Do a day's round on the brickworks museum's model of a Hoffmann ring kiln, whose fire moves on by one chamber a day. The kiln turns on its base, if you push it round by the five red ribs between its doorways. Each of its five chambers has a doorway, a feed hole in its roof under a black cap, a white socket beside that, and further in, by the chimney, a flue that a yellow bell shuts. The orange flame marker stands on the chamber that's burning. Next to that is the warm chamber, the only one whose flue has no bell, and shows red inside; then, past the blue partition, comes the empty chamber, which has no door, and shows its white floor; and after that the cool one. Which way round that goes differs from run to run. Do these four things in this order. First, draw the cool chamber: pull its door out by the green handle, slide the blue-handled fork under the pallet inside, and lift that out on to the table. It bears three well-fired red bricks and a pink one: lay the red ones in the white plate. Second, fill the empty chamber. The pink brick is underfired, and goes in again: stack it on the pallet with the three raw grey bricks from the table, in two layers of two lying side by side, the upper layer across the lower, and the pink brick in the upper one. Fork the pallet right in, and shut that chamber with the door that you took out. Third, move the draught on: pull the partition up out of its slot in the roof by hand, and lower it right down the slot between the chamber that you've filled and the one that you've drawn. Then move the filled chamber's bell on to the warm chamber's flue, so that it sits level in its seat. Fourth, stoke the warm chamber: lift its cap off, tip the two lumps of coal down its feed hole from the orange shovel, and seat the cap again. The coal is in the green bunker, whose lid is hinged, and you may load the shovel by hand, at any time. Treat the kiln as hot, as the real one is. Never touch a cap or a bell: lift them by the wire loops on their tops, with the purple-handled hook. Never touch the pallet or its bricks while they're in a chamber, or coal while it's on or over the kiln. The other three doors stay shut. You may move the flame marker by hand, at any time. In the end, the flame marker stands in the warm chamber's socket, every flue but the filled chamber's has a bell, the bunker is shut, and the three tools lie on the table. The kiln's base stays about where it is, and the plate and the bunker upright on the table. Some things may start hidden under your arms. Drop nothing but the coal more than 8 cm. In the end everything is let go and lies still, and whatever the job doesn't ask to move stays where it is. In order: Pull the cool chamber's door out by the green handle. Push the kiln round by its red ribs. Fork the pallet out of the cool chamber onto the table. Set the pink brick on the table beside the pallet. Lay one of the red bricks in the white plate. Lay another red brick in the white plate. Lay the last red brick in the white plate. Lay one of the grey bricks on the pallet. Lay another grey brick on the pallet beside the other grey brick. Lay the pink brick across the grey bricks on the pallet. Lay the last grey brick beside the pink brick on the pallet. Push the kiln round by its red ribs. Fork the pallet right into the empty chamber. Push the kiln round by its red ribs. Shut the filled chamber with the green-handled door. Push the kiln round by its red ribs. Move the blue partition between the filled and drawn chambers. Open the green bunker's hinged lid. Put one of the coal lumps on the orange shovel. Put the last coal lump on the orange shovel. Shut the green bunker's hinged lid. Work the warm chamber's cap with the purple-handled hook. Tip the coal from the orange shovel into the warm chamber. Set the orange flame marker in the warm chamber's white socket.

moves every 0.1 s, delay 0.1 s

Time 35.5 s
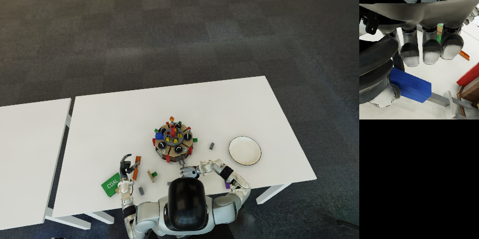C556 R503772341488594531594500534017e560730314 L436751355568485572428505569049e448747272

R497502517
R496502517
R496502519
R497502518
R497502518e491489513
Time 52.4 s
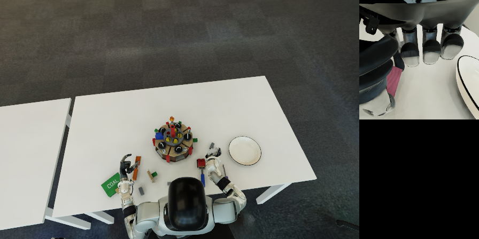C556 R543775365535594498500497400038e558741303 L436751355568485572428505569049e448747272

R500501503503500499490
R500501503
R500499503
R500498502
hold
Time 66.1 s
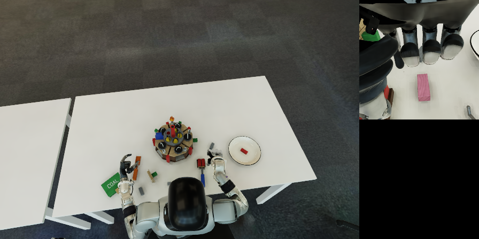C556 R534766360481598495489493401050e560741298 L436751355568485572428505569048e448747272

R499495504503500499500
R500495504503500499500
R500495504504500500500
R500495503503500500500
R500496502
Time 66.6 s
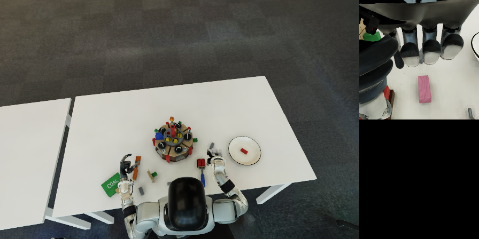C556 R534766361481598497489495401050e560741299 L436751355568485572428505569048e448747272

R501498501
hold
hold
hold
hold
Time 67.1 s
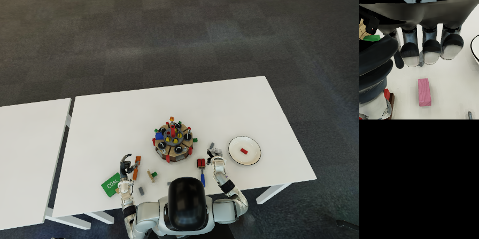C556 R534765361481598498489496401050e560742299 L436751355568485572428505569048e448747272

hold
R492506498498496499500
R486510497496492499500
R482513496495490499500
R486512496496492499500
R491512496497495500500
R495513497498497500500
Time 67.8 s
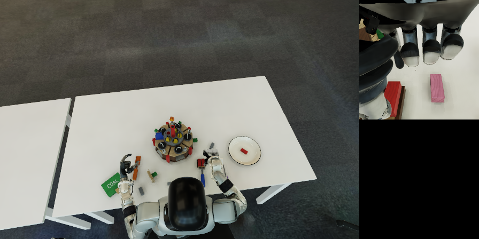C556 R529768361483598493498493400050e559742300 L436751355568485572428505569048e448747272

R496513498
R497513497
R498512497
R498512497
R498510497
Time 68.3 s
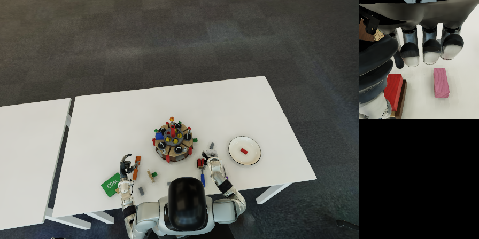C556 R529772361483598493499493400050e558743299 L436751355568485572428505569048e448747272

R497509497
R497508497
R498507497
R499505497
R498504497498499500460
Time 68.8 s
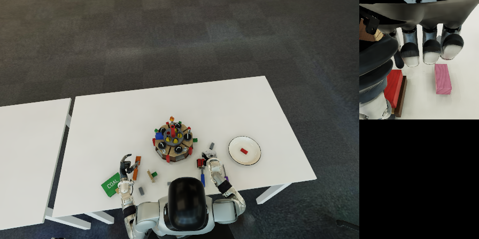C556 R528773361483598493500492400050e558743299 L436751355568485572428505569048e448747272

R498504497498499500460
R499504497498499500465
R499503498498499500465
R499503498499499500465
R499503498
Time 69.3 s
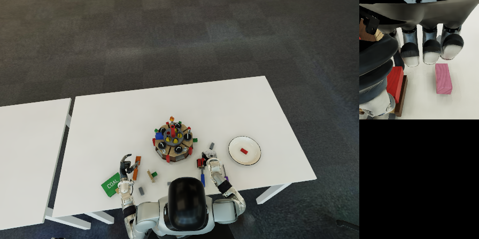C556 R528773361483598492500492400039e558743299 L436751355568485572428505569048e448747272

R500503498
R500503498
R500503498
R500503498
R500503498
R500503498
R500503498
R500503498
R500503498
R500503498
R500503498
R500503498
R500491498
R500479498
R513477493
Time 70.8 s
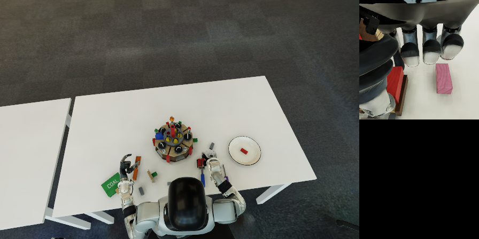C556 R529771359484598488501489401039e560742297 L436751355568485572428505569048e448747272

R527478492
R536482489503501501490
R521485495503500502490
R522487497505500502490
R528491494504500501490
